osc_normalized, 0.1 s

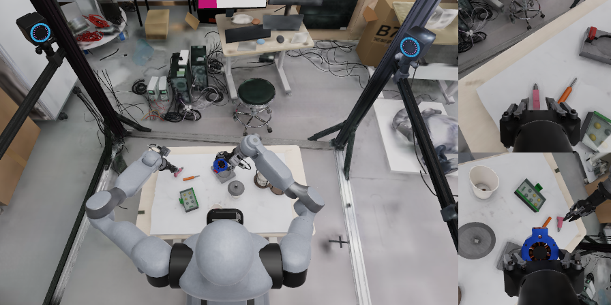R 565 36 200, 15 52 -84, 48 71 52, 76. L 617 301 67, 34 -24 -91, -58 -81 0, 38. Camera -157 -11 1459, 54 0 -84, -1 -100 0

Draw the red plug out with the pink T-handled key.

[0.010, -0.004, -0.001, -0.005, 0.010, -0.010, 0.21, 0.003, 0.001, 0.003, 0.004, -0.002, -0.003, 0.15]
